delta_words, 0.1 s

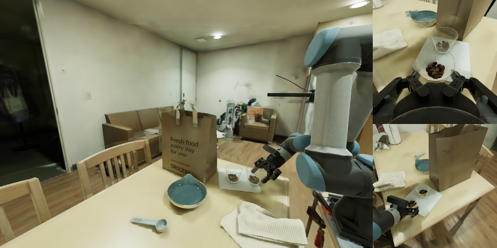R 386 450 689, -70 71 -9, -12 0 99, 85. Camera 485, 0 23 97, 100 -1 0

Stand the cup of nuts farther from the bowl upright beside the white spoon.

R left 2 up 12 tipaway 0 close 6
